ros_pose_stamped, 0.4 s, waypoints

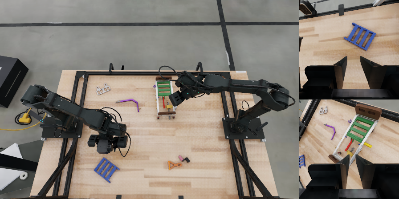R 128 -127 147, 18 46 -87, 58 -77 -28, 14. L -135 213 73, -42 -8 -90, 5 99 -10, 33. Camera -318 14 1017, 44 1 -90, 1 -100 0
right_pose: {position: {x: 0.1275, y: -0.1265, z: 0.1466}, orientation: {x: -0.926, y: -0.279, z: -0.157, w: 0.199}}
right_gripper: {position: 0.0142}
left_pose: {position: {x: -0.1345, y: 0.2127, z: 0.0733}, orientation: {x: -0.034, y: -0.975, z: 0.046, w: 0.216}}
left_gripper: {position: 0.0328}

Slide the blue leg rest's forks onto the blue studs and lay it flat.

right_pose: {position: {x: 0.1125, y: -0.1811, z: 0.1385}, orientation: {x: -0.761, y: -0.447, z: -0.379, w: 0.279}}
right_gripper: {position: 0.0133}
left_pose: {position: {x: -0.2049, y: 0.2221, z: 0.0574}, orientation: {x: -0.296, y: -0.920, z: -0.067, w: 0.250}}
left_gripper: {position: 0.0338}
